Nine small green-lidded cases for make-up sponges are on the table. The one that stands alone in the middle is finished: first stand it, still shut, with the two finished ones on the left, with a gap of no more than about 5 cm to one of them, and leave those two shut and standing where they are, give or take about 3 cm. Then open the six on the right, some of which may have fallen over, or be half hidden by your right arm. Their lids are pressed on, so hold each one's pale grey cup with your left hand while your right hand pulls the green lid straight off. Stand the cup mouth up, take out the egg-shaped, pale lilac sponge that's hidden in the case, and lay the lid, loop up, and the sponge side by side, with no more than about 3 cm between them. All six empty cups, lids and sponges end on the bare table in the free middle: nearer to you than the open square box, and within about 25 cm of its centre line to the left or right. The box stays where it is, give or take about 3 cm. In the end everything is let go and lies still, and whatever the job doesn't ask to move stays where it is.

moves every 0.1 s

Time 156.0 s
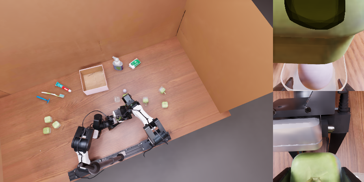C572 R469834309440576477465501594046 L469855307585541533536500407043

R501502499 L498502499
R501502498 L498502499
R501501499 L498502499
R501502498 L499502499
R500502499 L499502499
R501502499
R501502498
R501501498
R501501498
R501501499
R500501499
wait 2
R513501501 L500500501
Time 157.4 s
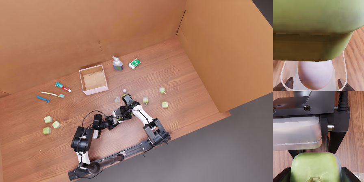C572 R470835309440576476465502594046 L469855307585541533536500407043

R525501503 L500498501500500499490
R533501507501499500500
R533498509503498502500
R530505509504497503500
R527513508505496503500
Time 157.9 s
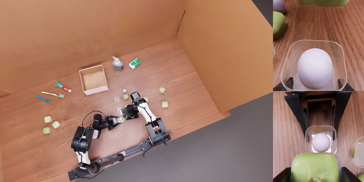C572 R483836311441577476468505595046 L468855306585541533536500407043

R518525504504496502500
R510534500502496502500
R505536498500497501500
R503532498
R502525499
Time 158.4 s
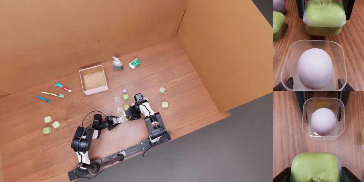C572 R486848311441577476465502594046 L468855306585541533536500407043

R502521499
R502516499
R502512499
R502508500499500501517 L500501500500500500527
R502506500499500501517 L500501500500500500527
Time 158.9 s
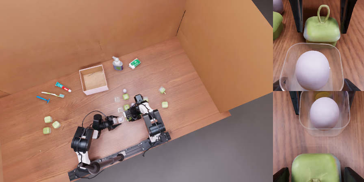C572 R486853311442577476465503593057 L469855305586540531535498406060

R501504500499500501509 L500501503501499501517
R501504500 L499501507501498502500
R501504500 L499501507501498502500
R501504500 L499501507502498502500
R498489506501500501500 L487498502502498502500
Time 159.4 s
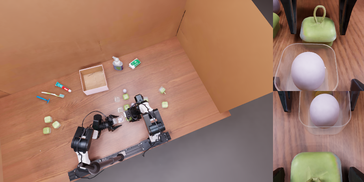C572 R487853311441577475465503593062 L469855305587540530534498406069

R495474513504500502500 L475497497502498502500
R493470518506500503500 L473495495502498502500
R488466521509505501500 L473491484
R487468514507509498500 L475488475503502500500
R491476510504509497500 L483488479504503499500
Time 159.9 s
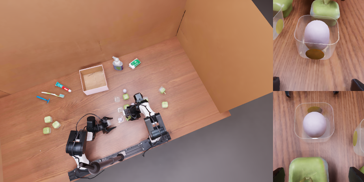C572 R485845313440577480468500595062 L457854301583544535540496409069

R492483504502512493495 L491484477506505498500
R492488501500516489495 L494481473506506498500
R492488497499519487494 L493477468507506497500
R494491496498522485494 L495475470509506497500
R496496495498525483494 L497473473510507496500
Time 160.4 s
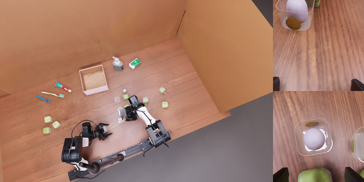C572 R481841310447584486483505598052 L450854288581548534543491410069

R496497496498526483494 L497470477512507496500
R495496499500527483494 L498468481514508495500
R493494502501528483494 L499467482515508494500
R490492505503528484494 L503470490515509494500
R486487510505529485494 L506473498516509494500
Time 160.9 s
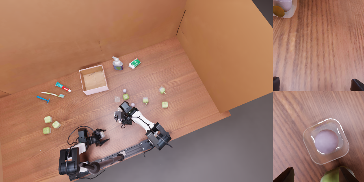C572 R478842305465594493509510599042 L446851279580550533543490410069

R483488513506530485494 L508476504515508494500
R484492513506529485494 L508477504513507494500
R489495513506523489494 L508478504512507493500
R493497514507518494494 L508478504513507493500
R494498513506512497494 L508481503510506494500
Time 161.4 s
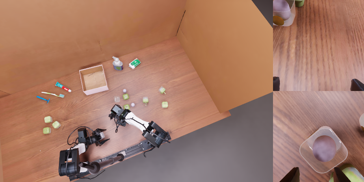C572 R474842305480598501534506594031 L447848279582546534540496408069

R493499511506509498494 L506484502507505495500
R491500510506506498495 L505489500504503496500
R491500509506505499500 L503494500502502497500
R491501509505505499500 L502497501
R492498509505504499500
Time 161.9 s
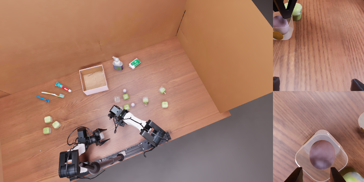C572 R473845305483598502539505592026 L448845279585541533537499407069

R494497508505503499500
R494494508505503500500
R493493508505502500500
R493493508505502500500
R493493509505501500500
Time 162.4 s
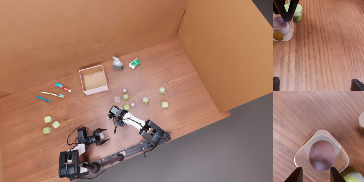C572 R473846306484599504541503591026 L448845280585541533537499407069

R494493508505501501500
R496495506503501501500
R498497503
R498497502
R498498501
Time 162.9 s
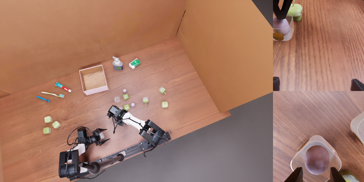C572 R472845307484598507542501591026 L448845280585541533537499407069

hold
hold
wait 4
R499507500499500499500
R498514500498500497500
R500520499497500496500
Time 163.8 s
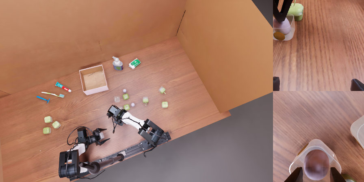C572 R471846308484599507542501591026 L448845280585541534537499407069

R502521498497500495500
R502516498498500496500
R503514498498500497500
R503510498498500497500
R504509497498500497500
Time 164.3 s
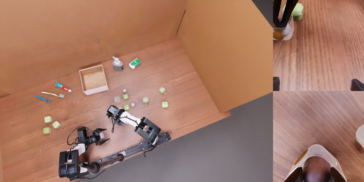C572 R470850308486599505541501591026 L448845280585541533537499407069

R505508497498500497495
R505508497498500497495
R505508497498500497495
R505508497498500497495
R505507496498500498495
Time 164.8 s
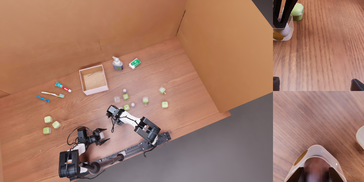C572 R470850308486599505541501591023 L448845280585541533537499407069

R505507497499500498495
R505496496500500500509
R505484497502500503500
R505471497504500506500
R503459498506500509500
